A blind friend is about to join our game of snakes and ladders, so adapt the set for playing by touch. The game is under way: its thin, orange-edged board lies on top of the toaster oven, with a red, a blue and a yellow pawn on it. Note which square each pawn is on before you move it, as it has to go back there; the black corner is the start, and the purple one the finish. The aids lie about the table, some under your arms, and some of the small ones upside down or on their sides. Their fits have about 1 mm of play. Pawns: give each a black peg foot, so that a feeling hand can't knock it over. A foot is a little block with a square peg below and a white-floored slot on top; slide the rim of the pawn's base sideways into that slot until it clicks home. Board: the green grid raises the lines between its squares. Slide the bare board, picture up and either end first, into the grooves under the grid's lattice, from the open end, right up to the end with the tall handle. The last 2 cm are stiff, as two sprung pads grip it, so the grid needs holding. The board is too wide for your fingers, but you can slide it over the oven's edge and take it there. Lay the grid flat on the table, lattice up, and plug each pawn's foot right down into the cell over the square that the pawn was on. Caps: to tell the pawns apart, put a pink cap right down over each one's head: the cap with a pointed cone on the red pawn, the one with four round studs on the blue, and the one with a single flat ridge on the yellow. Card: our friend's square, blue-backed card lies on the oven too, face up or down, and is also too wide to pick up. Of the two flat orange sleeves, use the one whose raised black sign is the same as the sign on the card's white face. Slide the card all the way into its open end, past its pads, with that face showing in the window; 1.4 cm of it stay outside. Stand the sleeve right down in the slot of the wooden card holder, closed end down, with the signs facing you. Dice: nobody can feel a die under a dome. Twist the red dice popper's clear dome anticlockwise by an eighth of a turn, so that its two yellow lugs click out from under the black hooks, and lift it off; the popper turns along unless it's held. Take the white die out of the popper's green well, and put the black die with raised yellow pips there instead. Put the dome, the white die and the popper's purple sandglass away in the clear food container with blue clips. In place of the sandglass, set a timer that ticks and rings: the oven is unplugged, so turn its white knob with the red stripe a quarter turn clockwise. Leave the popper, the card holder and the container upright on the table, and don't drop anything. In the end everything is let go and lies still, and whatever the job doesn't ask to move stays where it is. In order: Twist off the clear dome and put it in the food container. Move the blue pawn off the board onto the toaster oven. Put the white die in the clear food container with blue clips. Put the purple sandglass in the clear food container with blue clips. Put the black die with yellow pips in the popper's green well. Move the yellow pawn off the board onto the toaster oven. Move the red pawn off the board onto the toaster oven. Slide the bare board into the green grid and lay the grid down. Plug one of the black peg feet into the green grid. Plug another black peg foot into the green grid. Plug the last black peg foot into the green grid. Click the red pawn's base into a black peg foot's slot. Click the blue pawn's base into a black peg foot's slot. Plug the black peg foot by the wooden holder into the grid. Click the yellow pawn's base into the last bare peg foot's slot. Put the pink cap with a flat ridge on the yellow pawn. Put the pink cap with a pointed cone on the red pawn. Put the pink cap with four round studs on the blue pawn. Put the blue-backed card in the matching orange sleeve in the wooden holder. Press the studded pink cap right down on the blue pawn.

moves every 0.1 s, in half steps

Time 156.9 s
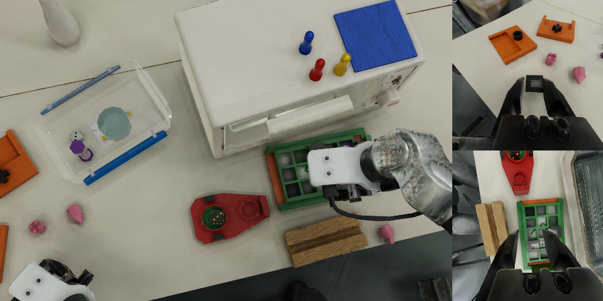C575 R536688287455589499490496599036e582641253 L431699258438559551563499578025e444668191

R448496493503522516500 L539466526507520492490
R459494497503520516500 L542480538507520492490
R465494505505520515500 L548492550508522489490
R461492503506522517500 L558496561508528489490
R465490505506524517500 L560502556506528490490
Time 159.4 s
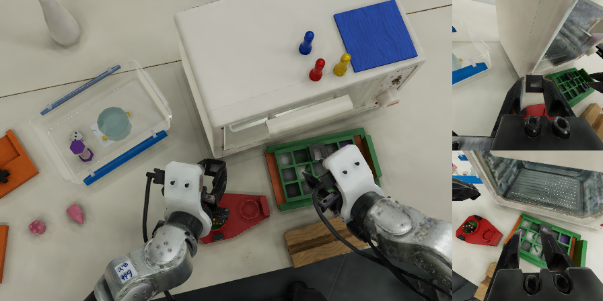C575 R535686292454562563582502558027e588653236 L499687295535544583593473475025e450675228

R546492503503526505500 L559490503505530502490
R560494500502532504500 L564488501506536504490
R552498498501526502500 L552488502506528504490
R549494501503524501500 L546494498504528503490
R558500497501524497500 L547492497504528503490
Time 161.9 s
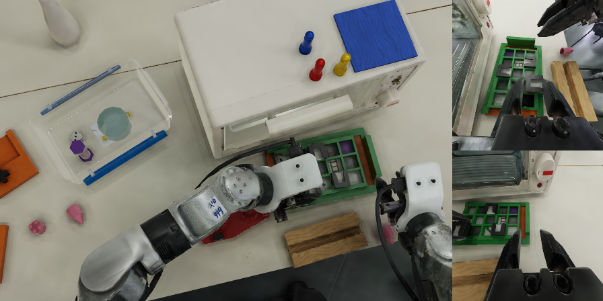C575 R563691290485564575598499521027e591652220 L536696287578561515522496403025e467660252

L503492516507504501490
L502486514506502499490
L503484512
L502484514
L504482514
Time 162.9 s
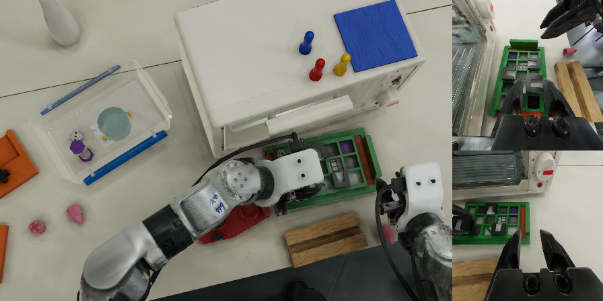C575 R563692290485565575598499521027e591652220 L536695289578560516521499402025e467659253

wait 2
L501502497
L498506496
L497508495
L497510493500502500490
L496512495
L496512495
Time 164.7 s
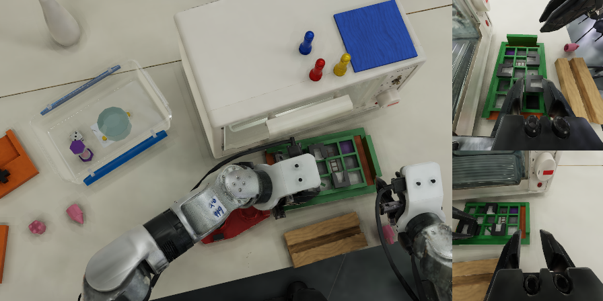C575 R563692290485565575598499521027e591652220 L536699289579559516520499402025e468661252

L497522499
L497518499
L496518497
L496516497
L498512496
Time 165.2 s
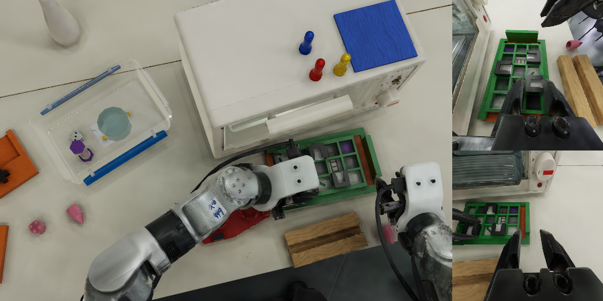C575 R563692290485565575598499521027e591652220 L536701289579559516520499402025e468662252

L496510497
L496510497
L496510497
L498508496
L498508496
L499508498
L499506498
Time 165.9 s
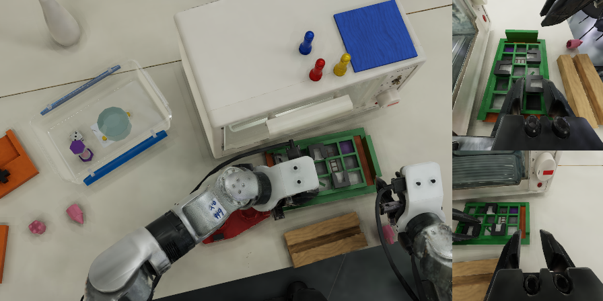C575 R563692290485565575598499521027e591652220 L536701289579559516520500402025e468662252

L497506499
L496506500
L497506499
L496506497
L500500500500500500490
L500500500
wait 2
R495520509
R490540520 L500500500
R493548528 L500500500500500500514
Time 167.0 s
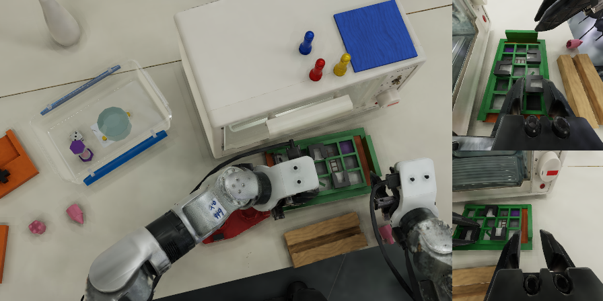C575 R561694293484563576598500521027e590655222 L536701289579559516520500402025e468662252

R498548523 L500500500500500500511
R502532513 L498500501500500500510
R504518503
R503508496498500496473 L494474496
R501504497499500498473 L487450495
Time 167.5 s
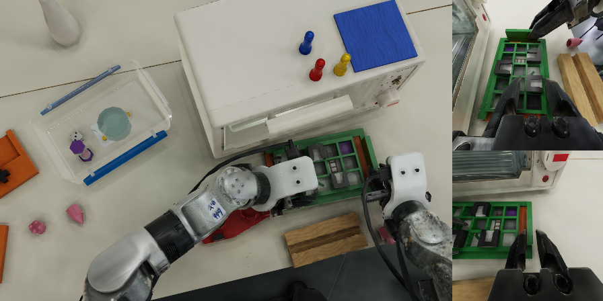C575 R561699296484564575598499521011e589658225 L535701288578561516520500402035e468661252

R502502499499500498486 L500422496501492497500
R502502499499500498492 L526400494505486491500
R502502499499500498492 L532408494505484491500
R500502500499500498492 L520408506506478490500
L509404520508472489500
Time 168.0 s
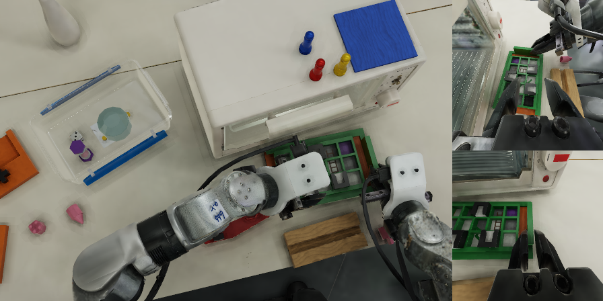C575 R561699296485564575598499521009e589658225 L536687288575560526532501405035e465657253

L504410522508474489500
L498410528510474489495
L495408531510472489495
L494404534510472489500
L491404533510472489500e519482511
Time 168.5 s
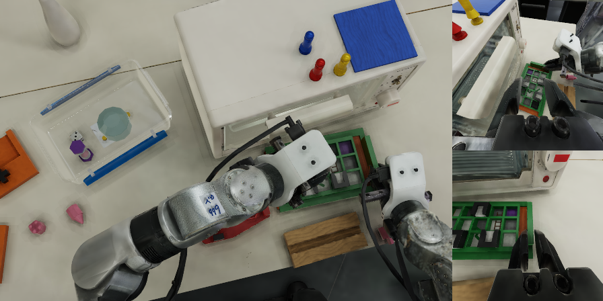C575 R561699296485564575598499521009e589658226 L534671294570556545551505414031e467653255

L488404536509472487500e520482510
L484402541508470485500
L488428530507480488500
L488430530507482486500
L486426535508480483500
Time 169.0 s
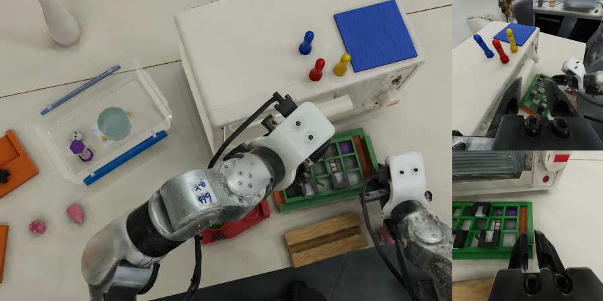C575 R561699296485564575598499521009e589658226 L531658301564550558565504425031e470649257

L486418540507478481500
L492434530506484484500
L493462532505490487500
L494480534506494488500
L493486537508494489500
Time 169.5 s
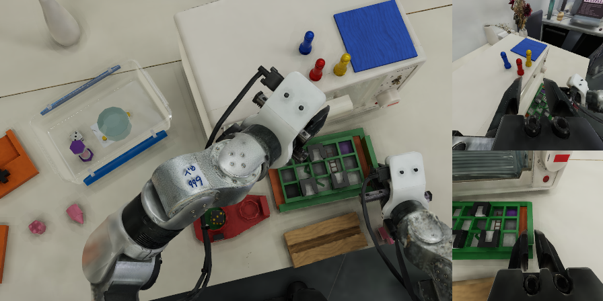C575 R561699296485564575598499521009e589658226 L529651308562544565572500431031e470646258

L492490535509494491500
L496490529507496492500
L494488525508496494500
L495486522508496494500
L497486521508496494500
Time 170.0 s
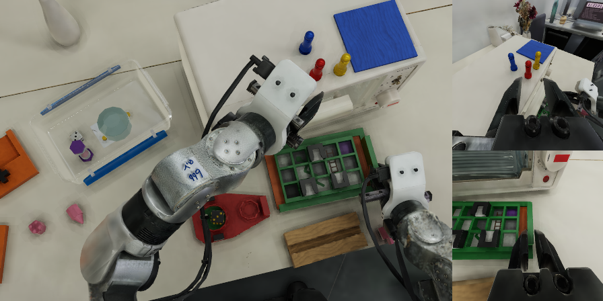C575 R561699296485564575598499521009e589658226 L528652313562542567574499433031e470647257

L497486521506496495500
L496486520506496495500
L499484512506498495500
L503480507506500495500
L503480505507500497500
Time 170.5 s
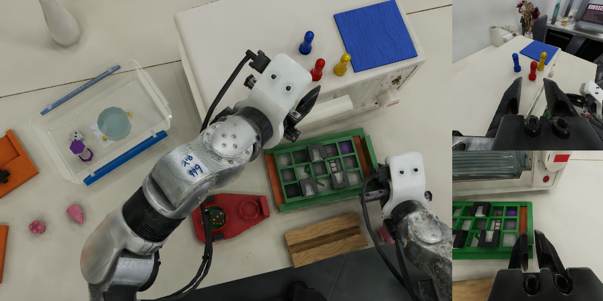C575 R561699296485564575598499521009e589658226 L527653315561541568575498434031e470647257

L502480504507500497500
L504478503507500497500
L502478504507500497500
L502482504
L501486502
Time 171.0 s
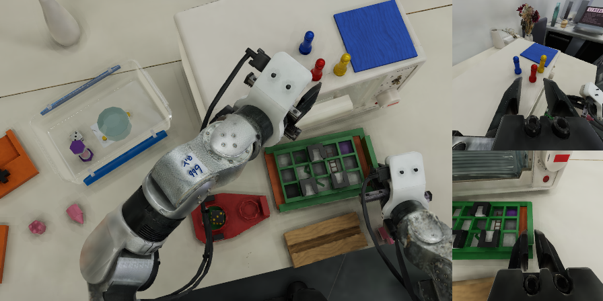C575 R561699296485564575598498521009e589658226 L528652316562539569575499434031e470647257

L500490500
L500494500
hold
hold
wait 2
L506510508
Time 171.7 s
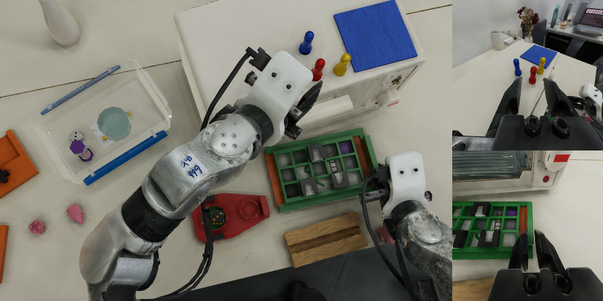C575 R561699296485564575598498521009e589658226 L528651316562538569575499433031e470647257

L513518514
L515524517
L514522516
L509514509
L509510509
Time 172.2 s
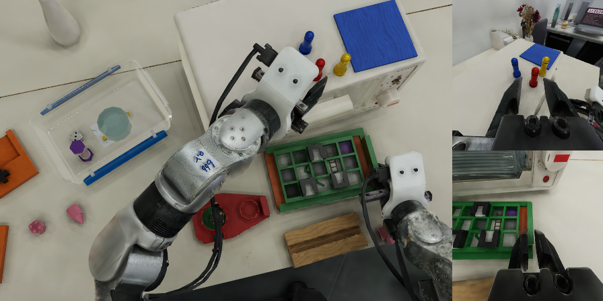C575 R561699296485564575598498521009e589658226 L530654319562538569575499434031e473647258

L509508509
L511510510
L511512510
L511512510
L508508507
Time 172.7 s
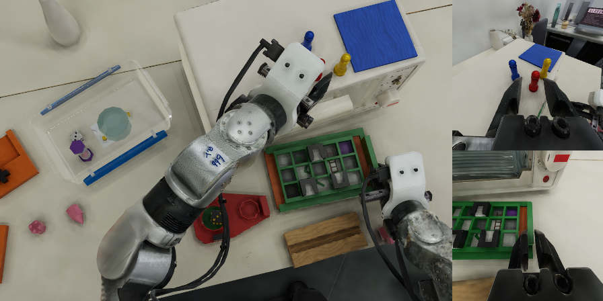C575 R561699296485564575598498521009e589658226 L532656321562538569575499434031e475647258

L504506503
L503504501498500501469
L504502498498500501469
L504504498498500501482
L503504496500500500490
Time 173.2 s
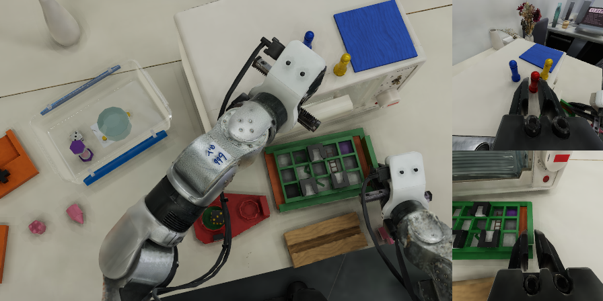C575 R561699296485564575598498521009e589658226 L532656321561538569575499434010e475646258

L503502496500502500490
L503502496500502500490
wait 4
L498488501
L498472501
L498470477500500504490
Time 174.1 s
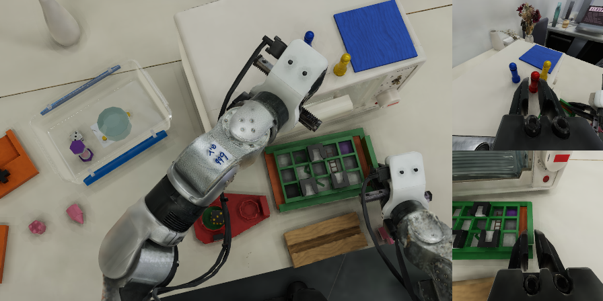C575 R561699296485564575598498521009e589658226 L532654321561538569575500434010e475646258

L498476450499502507490
L504508434495506509490
L508538432494510510490
L508550441493508508490
L507552446494506507490
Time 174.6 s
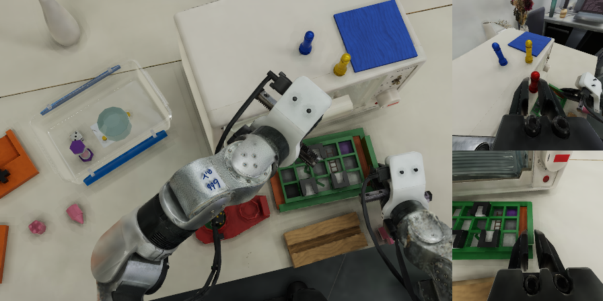C575 R561699296485564575598498521009e589658226 L532659309560545566573502431010e472651257

L509558445496506506490
L511558448495506504490
L509572445494508505490
L507592444492508506490
L504602443491508509490
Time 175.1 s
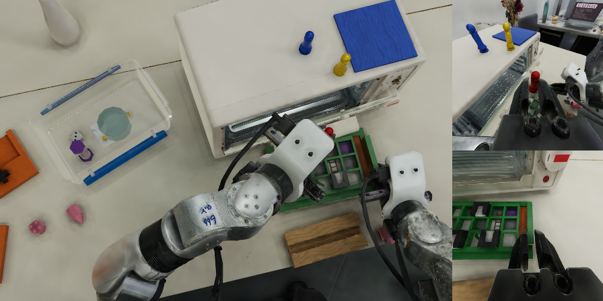C575 R561699296485564575598498521009e589658226 L537664298568537564569499428010e470661253

L498620459494504512490
L489630481497498512490
L478630499500490513490
L500500500500500500490
L500500500500500500490
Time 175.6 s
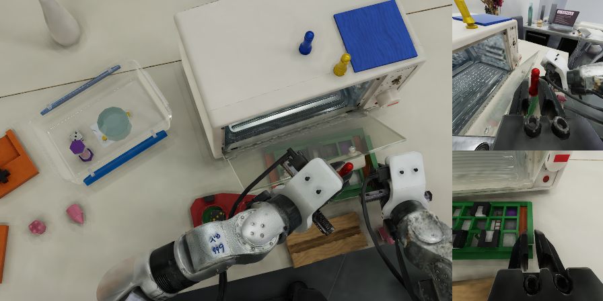C575 R561699296485564575598498521009e589658226 L543671290575534556561496421010e470669248

L476484516494494510490
L484496508493496494490
L489504505
L494504505
L495506504
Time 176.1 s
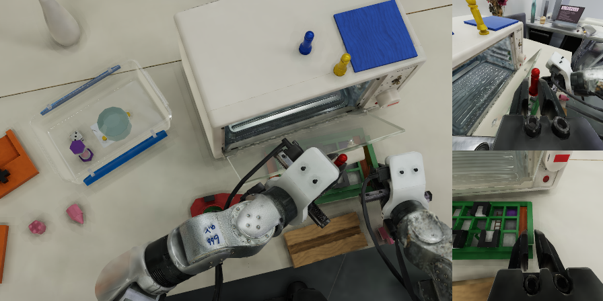C575 R561699296485564575598498521009e589658226 L541670292574535557562495422010e470667249

L495506504
L496504497
L498504492
L498502492
L503506488
L504508485
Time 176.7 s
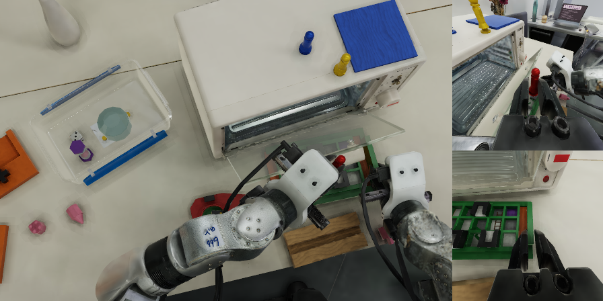C575 R561699296485564575598498521009e589658226 L540670291573536558564495423010e470667249

L505510482
L506510484
L506506488
L505504491
L506502493
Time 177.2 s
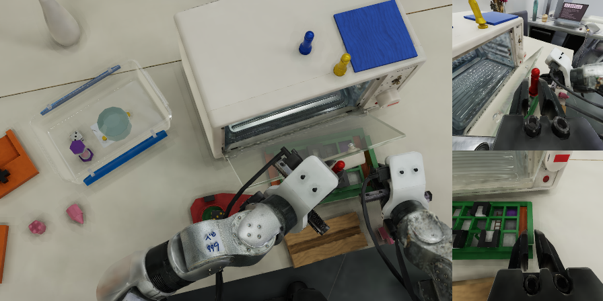C575 R561699296485564575598498521009e589658226 L540671290572537558564495423010e470668248

L506502493
L504502494
L504500494
L505500496
L503498496
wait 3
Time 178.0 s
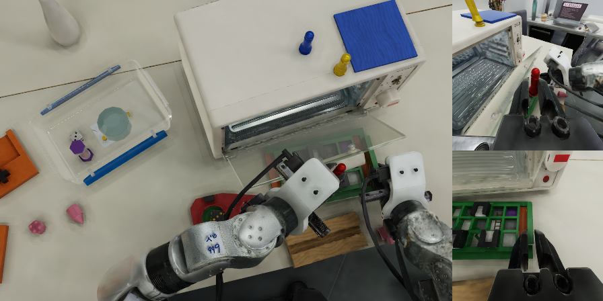C575 R561699296485564575598498521009e589658226 L540672289573537558564495423010e470668248

hold
L500496504497498499490
L498492510492496497490
L497492512492496497490
L494492516490494498490
L494492516490494498490
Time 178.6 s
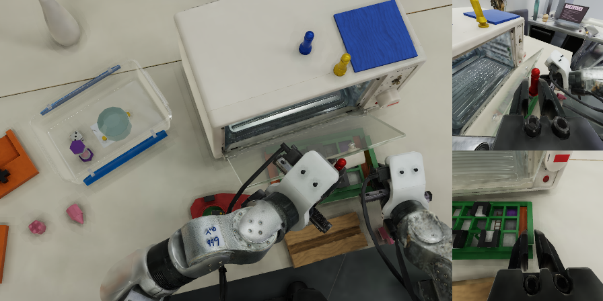C575 R561699296485564575598498521009e589658226 L540670290572538558565490425010e471668249

L495492513490496498490
L493492514490496498490
L493492514488496499490
L495492513490496498490
L495492513488496499490
